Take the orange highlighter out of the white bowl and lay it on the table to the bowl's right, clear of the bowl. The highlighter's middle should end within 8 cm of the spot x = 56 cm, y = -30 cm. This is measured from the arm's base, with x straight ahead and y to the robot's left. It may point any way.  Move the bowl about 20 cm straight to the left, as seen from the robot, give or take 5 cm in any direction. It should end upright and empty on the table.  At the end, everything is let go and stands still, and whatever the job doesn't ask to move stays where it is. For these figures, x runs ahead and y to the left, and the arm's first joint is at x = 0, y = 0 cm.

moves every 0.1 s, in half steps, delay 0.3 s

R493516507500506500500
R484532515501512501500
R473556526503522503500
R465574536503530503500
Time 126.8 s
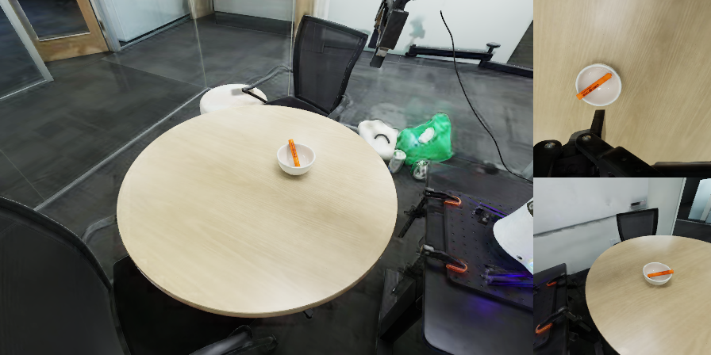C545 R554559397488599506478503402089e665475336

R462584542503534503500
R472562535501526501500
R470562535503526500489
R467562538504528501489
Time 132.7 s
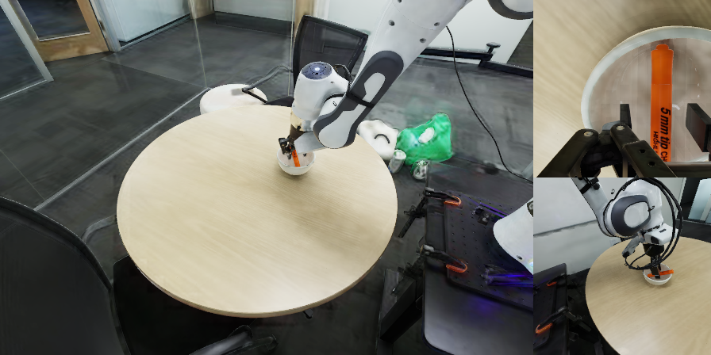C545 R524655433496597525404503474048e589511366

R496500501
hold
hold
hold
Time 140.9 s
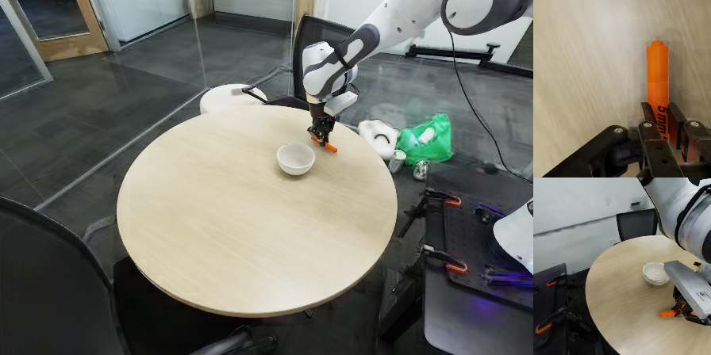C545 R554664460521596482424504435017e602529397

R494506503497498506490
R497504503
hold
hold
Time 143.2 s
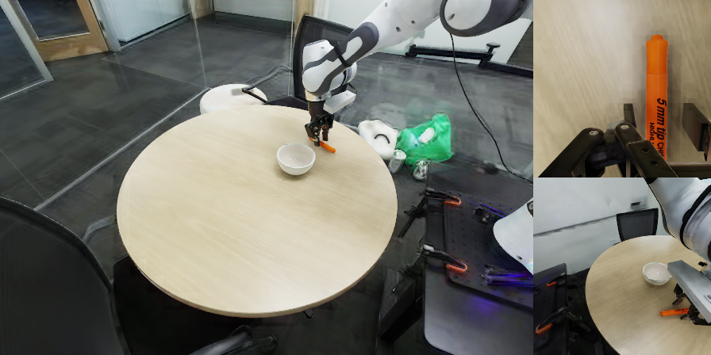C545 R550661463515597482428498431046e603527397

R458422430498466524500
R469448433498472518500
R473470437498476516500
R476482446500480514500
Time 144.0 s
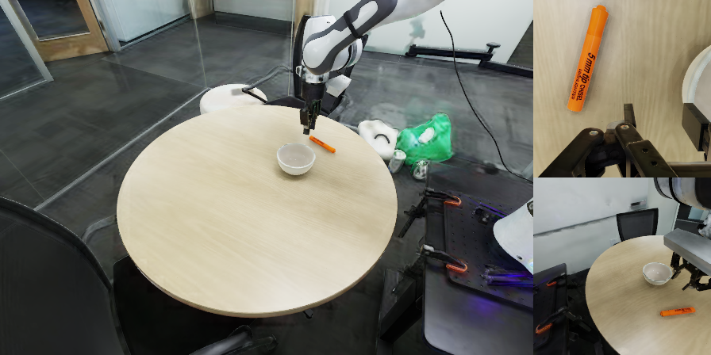C545 R535644453499599483452484414046e607514393

R501486475500494506500
R502486476501494504500
R501486475501492504500
R499486473501492504500
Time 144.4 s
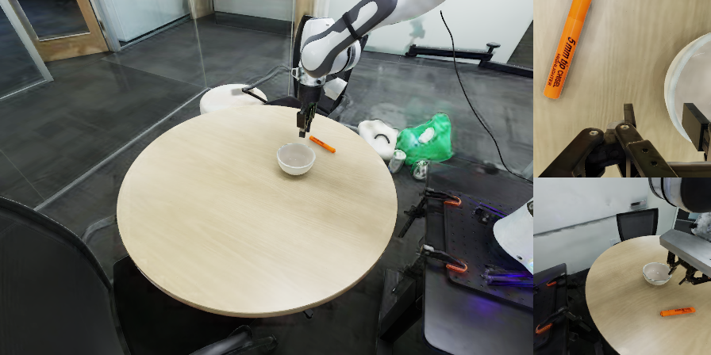C545 R532644450496598482457482411046e607514393

R499486473500492506500
R502486476500494503500
R507486479
R512486483
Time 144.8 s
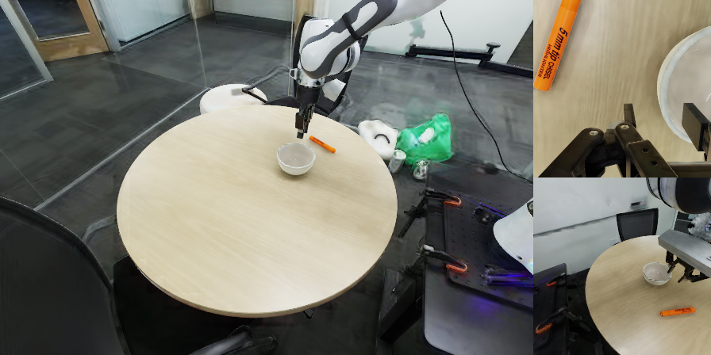C545 R529644448494598483461482410046e607514393

R513488485
R513488485
R513488485
R512488486
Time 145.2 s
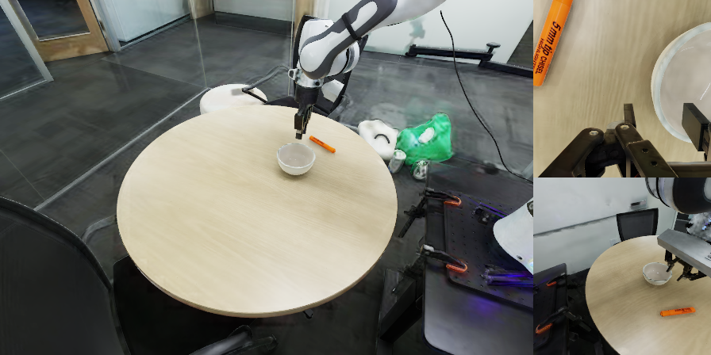C545 R529644448493598482462481410046e607514392

R510490490
R507494493
R504498499
hold
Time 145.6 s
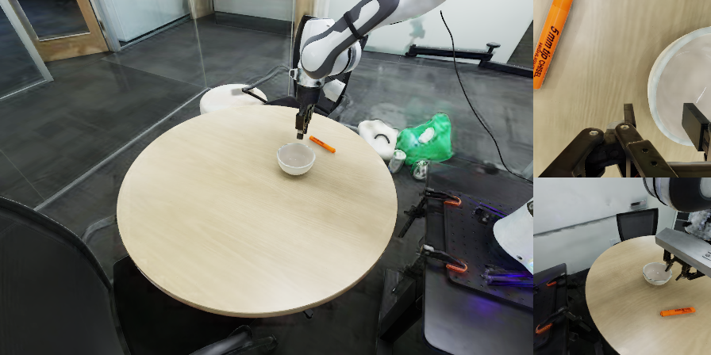C545 R530643446493598482462481409046e608512392

R499504501
R497504503
R496502501
R496502501
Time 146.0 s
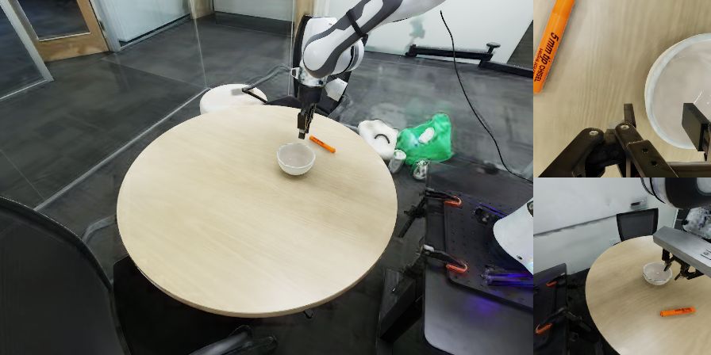C545 R531642445494598483462481409046e608511391

R496502501
R497502503
R497502503
R497502503
R497502503
R497502503
R497502503
R497502503
R497502503
R497502503
R497504503
R499504501
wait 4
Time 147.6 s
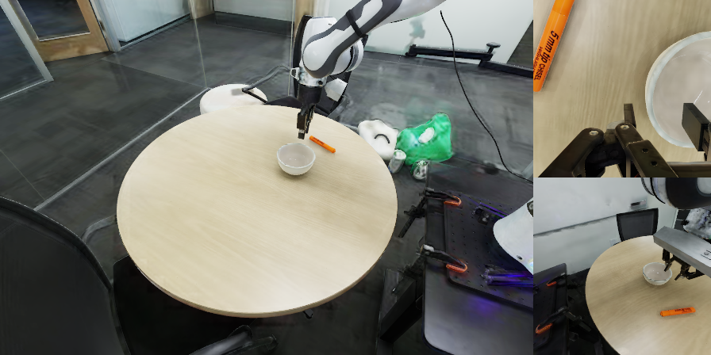C545 R530643446493598483462481409046e608511391

hold
R500512497
R499524496
R496544493
R495560491
R492562491
R492556491
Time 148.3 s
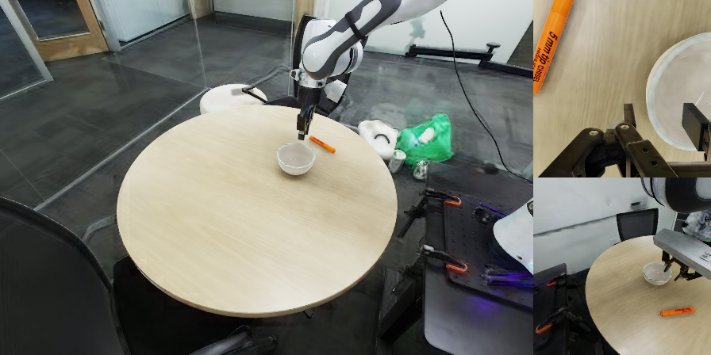C545 R530645445493598482462481409046e608513392

R492540497
R493526498
R494512503503498500485
R496504504503498500485
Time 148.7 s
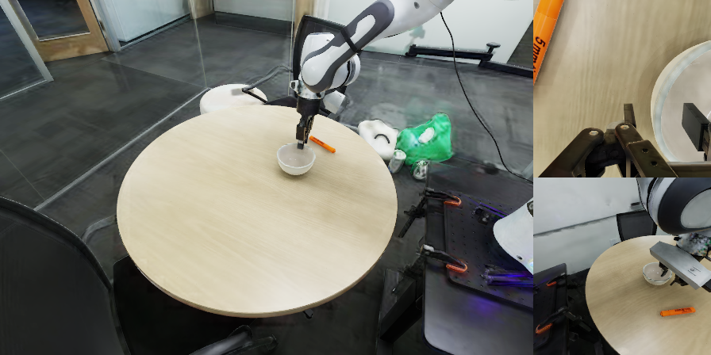C545 R530654443493598481462480410046e606517394

R497500503503498500488
hold
hold
hold
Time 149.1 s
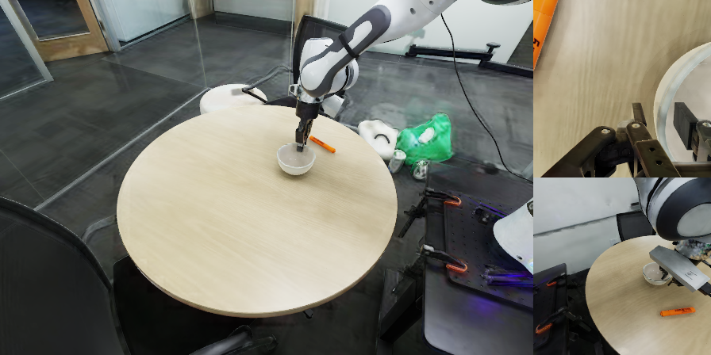C545 R530655444493598482462480410030e605518394

hold
hold
hold
R504502501
hold
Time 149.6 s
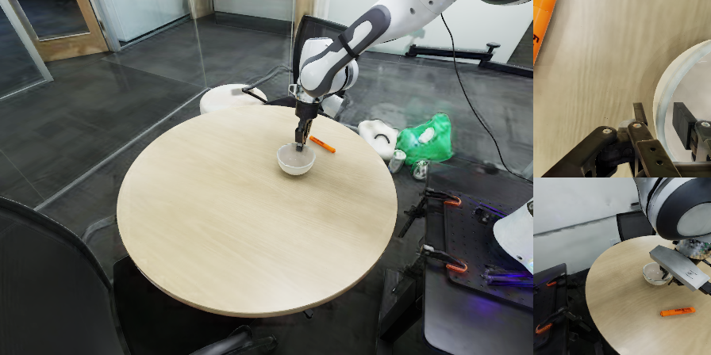C545 R529655444493598482462481409030e605518394

R503500500500500500469
R503500500500500500469
R501500499500500500473
R501500499500500500483
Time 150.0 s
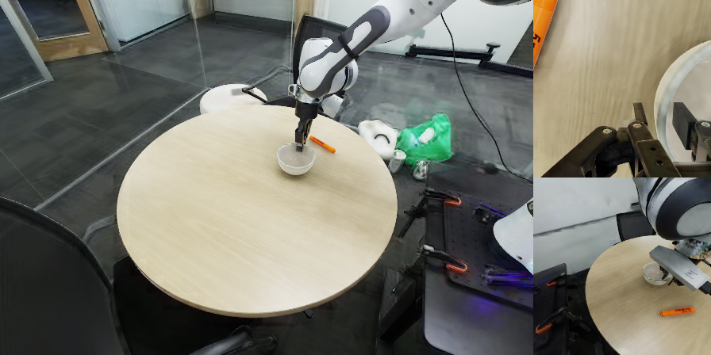C545 R529656444493598483463481409027e605518394

R501500499500500500493
R501500499500500500493
R501500499500500500493
hold
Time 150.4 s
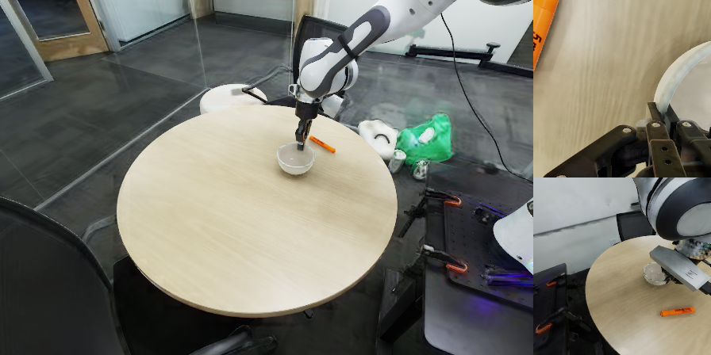C545 R529656444493598483463481409007e605518394

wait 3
R500484497
R500468494
R499454493
R497440491
R499444490
R502452487
R503464486
R506472486
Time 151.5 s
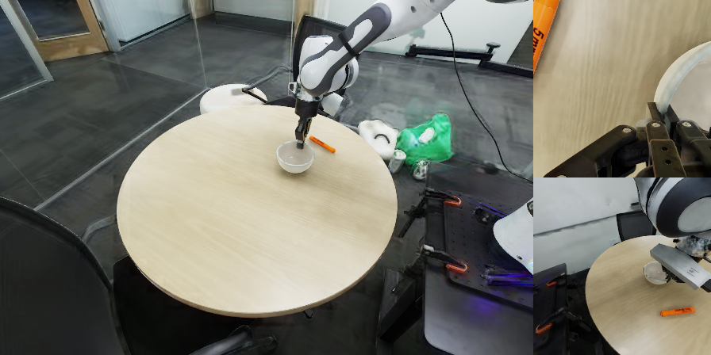C545 R528653445492598484463482409007e605517393

R504476487
R504476487
R503476489
R502480493
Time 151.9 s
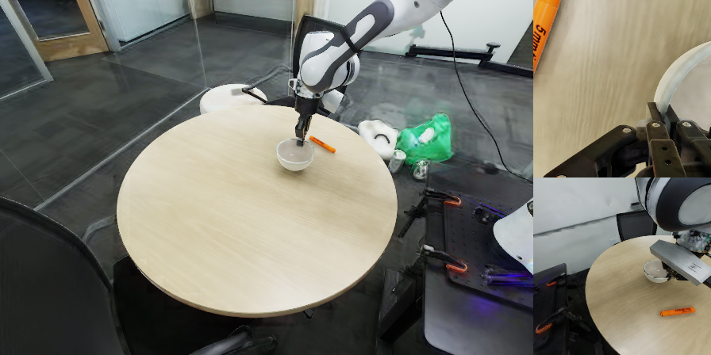C545 R529651444492598484463482409007e606515392

R500488494
R500496497
hold
R500506500
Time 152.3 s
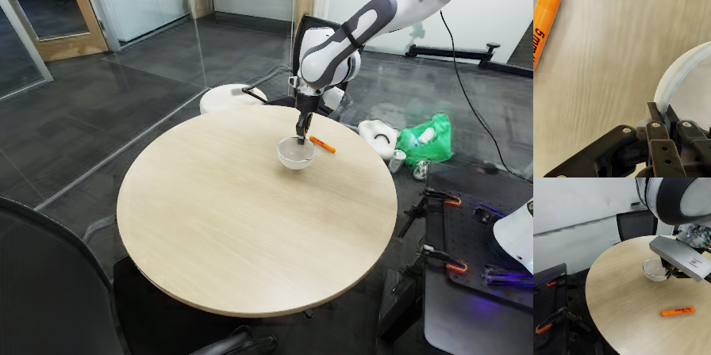C545 R529648443493598483464482409007e606513392

R499506501
R497504503
R499504504
R497504506
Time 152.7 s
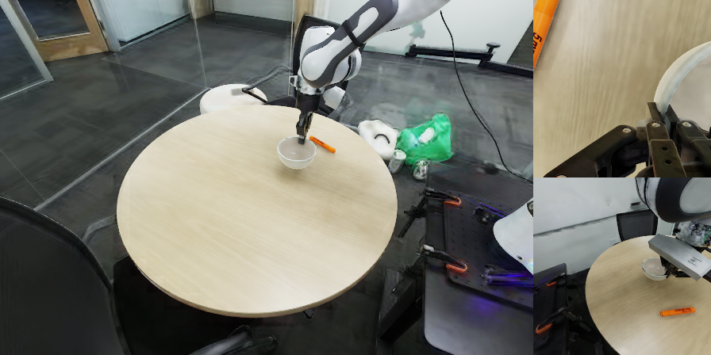C545 R529648442493598482463481409007e607513391

R496504504
R496504504
R496502504
R494502503
R497504503
R497504503
R497504503
R496502504
R496502504
R489502488
R484502474
R474502447
R468500426
R470500420
R471496412
R476492409
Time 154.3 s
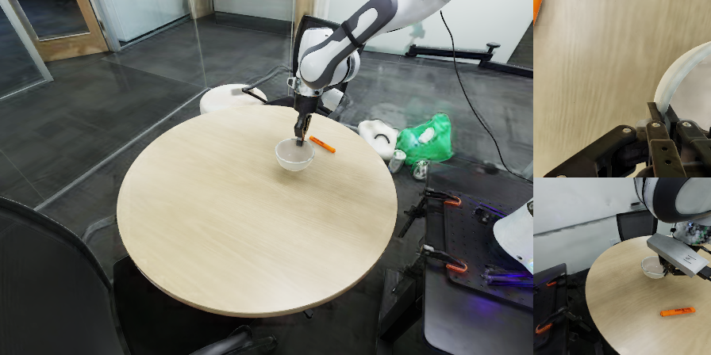C545 R526648438492598481463480409007e605513390

R481486410
R482482409
R483480408
R483480411
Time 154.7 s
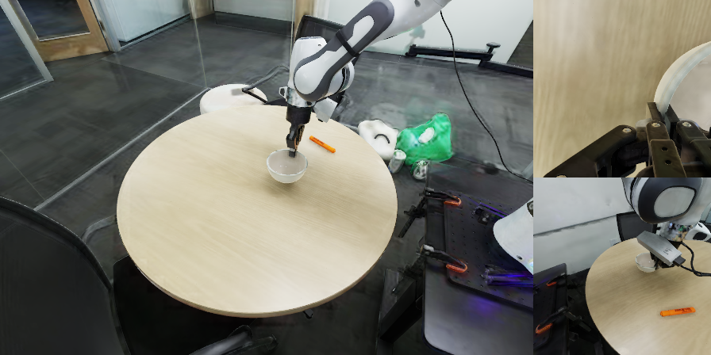C545 R519650425492598481463479409007e602512387

R483488411
R486494416
R490498426
R497498445
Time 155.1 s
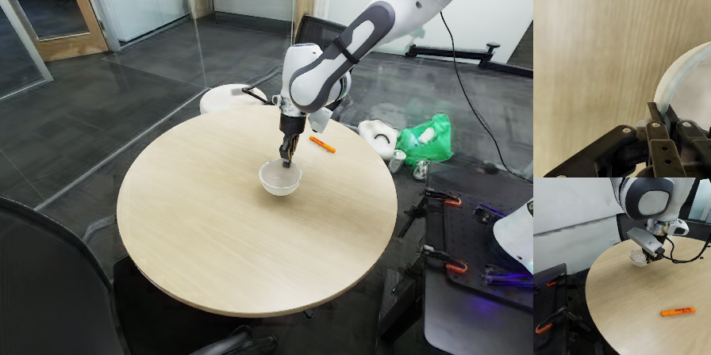C545 R513649411493598481463479409007e599510382

R501504460
R505508473
R506512480
R506516483
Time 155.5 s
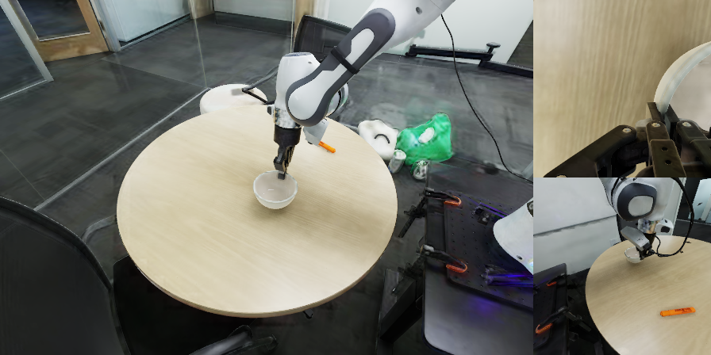C545 R510651401493598481463480409007e597510379

R502518484
R502516487
R502516490
R503518494
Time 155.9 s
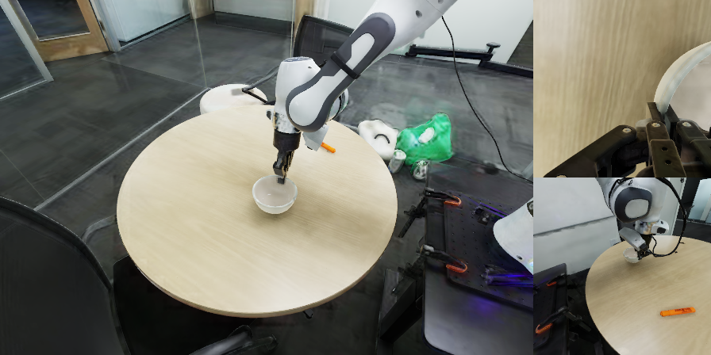C545 R510653399493598481463480409007e596510378

R503520497
R504516499
R503510500
R501504501
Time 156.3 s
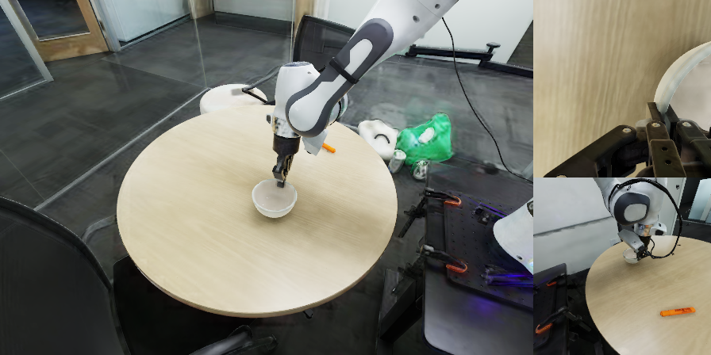C545 R510655397493598481463479409007e595511378

R501504501
R501504501
R503504500
R503504500
R504504499
R506504500
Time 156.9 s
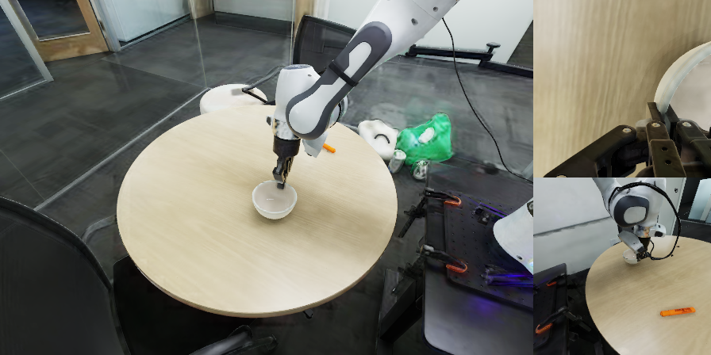C545 R510656397493598481463480409007e595512378

R506504500
R506504500501500499527
R506504500500500500527
R506504500500500500526
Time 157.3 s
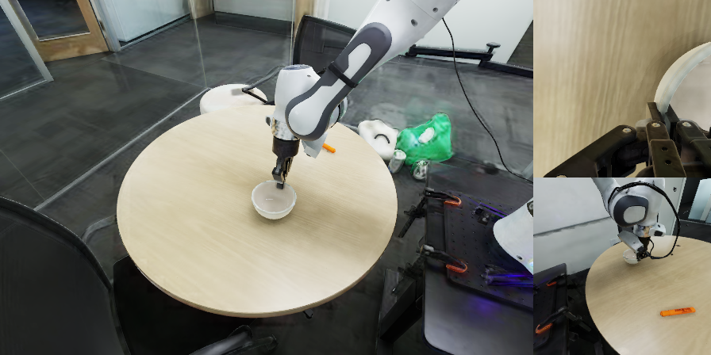C545 R509656397493598482463481409007e594512377

R506504500500500500516
R504502499499500499506
hold
hold
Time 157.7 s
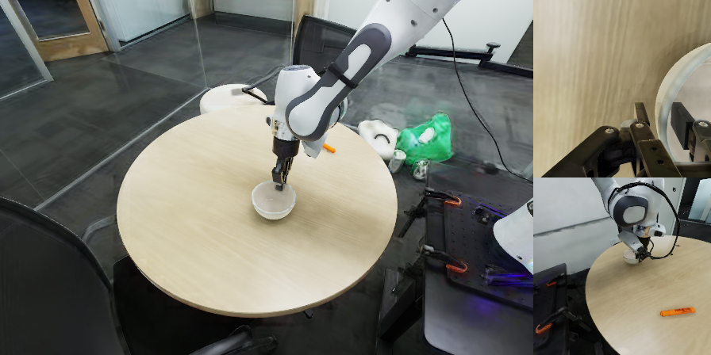C545 R510656398493598483463481409034e594512377

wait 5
R501482501500500500516
R504466504500500500516
R507422513500500500540
R511382520499500499540
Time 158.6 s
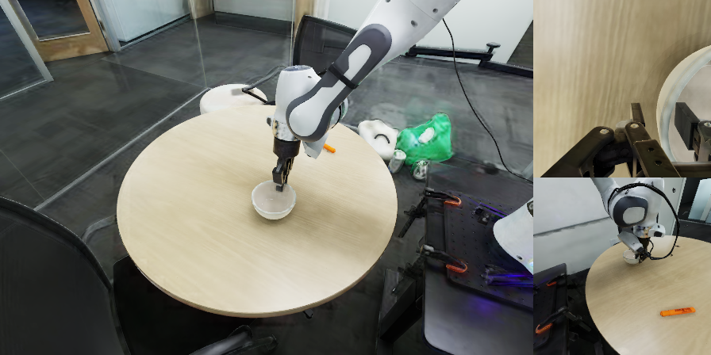C545 R510656398493598483462481409037e594511377

R515370522499500499539
R519374520500498500532
R521416510500498500523
R521454499500498500513
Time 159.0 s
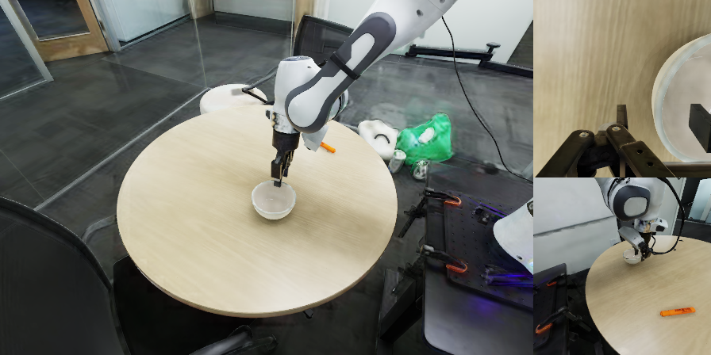C545 R509646400493598483462481410066e597507375

R521482493
R519496493
R514496495
R511492497
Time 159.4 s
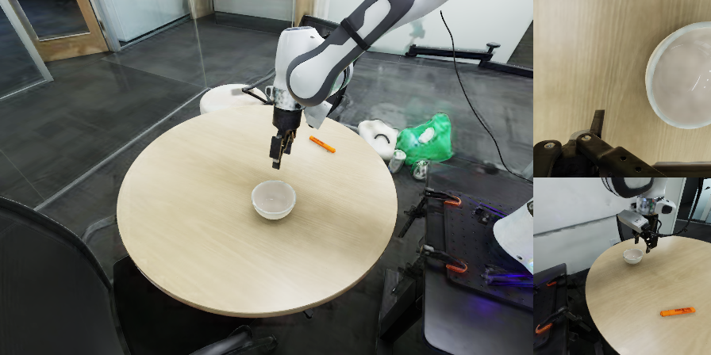C545 R510636402493598483462482409089e601501373

R507490499
R506490500
R504492501
R503496500
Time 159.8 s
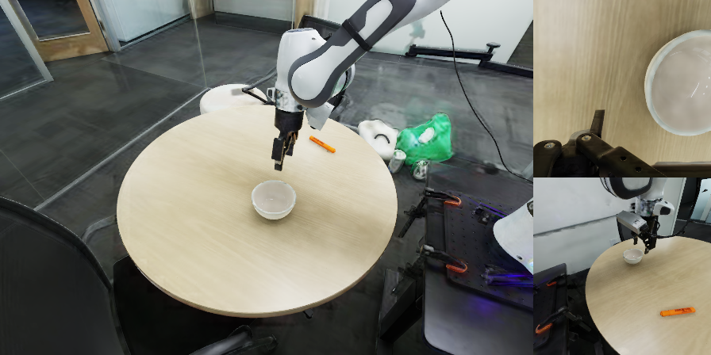C545 R511636401493598483461481410089e602501373

hold
hold
hold
hold
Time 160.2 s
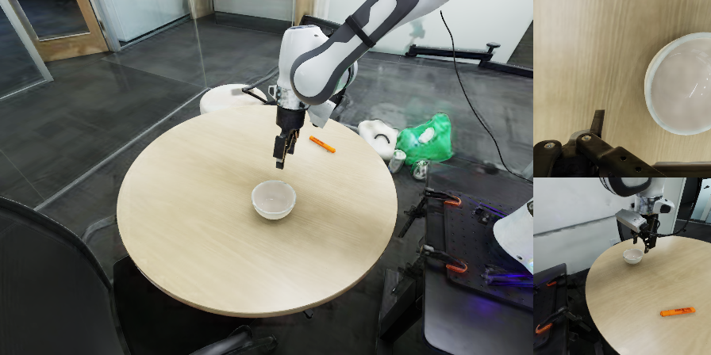C545 R512635401493598483462481409089e603500373

R497502503
R497502503
R497502503
R497502503
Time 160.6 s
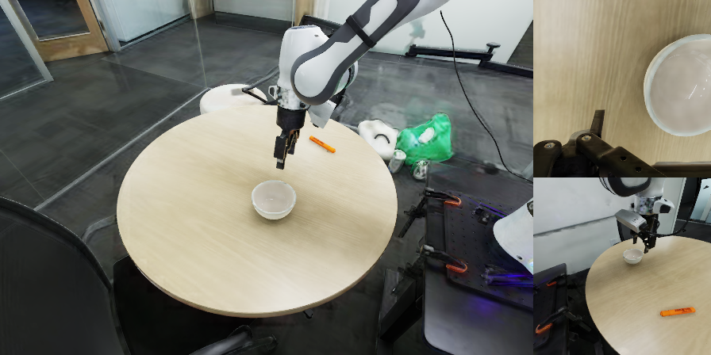C545 R512635401493598483462481409089e603500373

R497502503
R497502503
R497502503
R497502503
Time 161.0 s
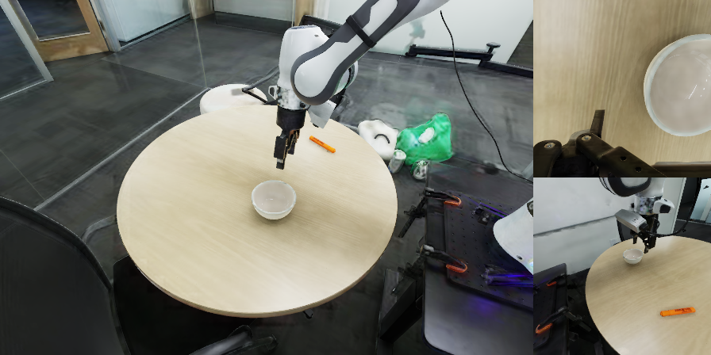C545 R512635401493598483462481409089e603500373

hold
hold
hold
hold
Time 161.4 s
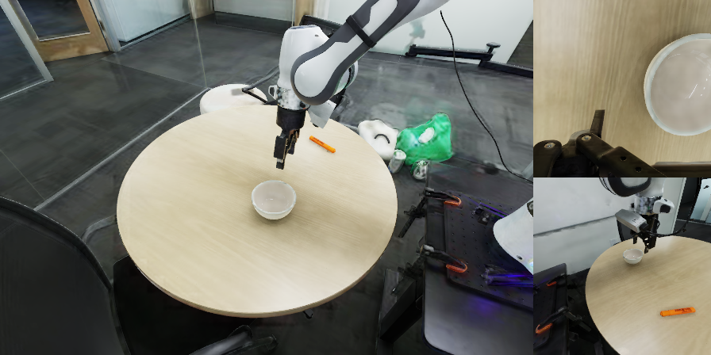C545 R512635401493598483462481409089e603500373

done
